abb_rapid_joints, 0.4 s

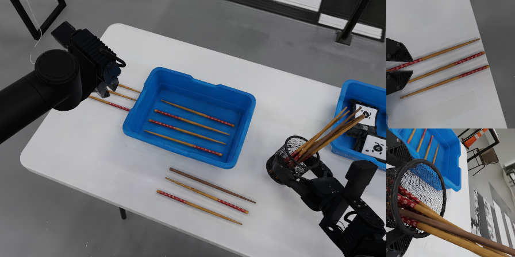R joints -3 -17 11 -106 -29 42 20, 515 -55 94, 64 66 -41, 55 -75 -36, 86. L joints -40 59 -45 -87 139 -3 77, 508 461 98, 21 23 -95, 94 -31 13, 16. Camera 136 43 835, 42 18 -89, 40 -92 0
T_ROB_R: MoveAbsJ [-3.2,-16.9,10.7,-105.9,-29.2,41.6,19.8], vmax, fine, tool0;
T_ROB_R: g_MoveTo 85.9;
T_ROB_L: MoveAbsJ [-39.9,58.6,-44.6,-87.4,139.5,-3.4,77.4], vmax, fine, tool0;
T_ROB_L: g_MoveTo 15.9;

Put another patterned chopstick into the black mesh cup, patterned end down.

T_ROB_R: g_MoveTo 44.7;
T_ROB_L: MoveAbsJ [-50.8,48.1,-45.1,-56.2,142.3,0.0,81.0], vmax, fine, tool0;
T_ROB_L: g_MoveTo 16.4;
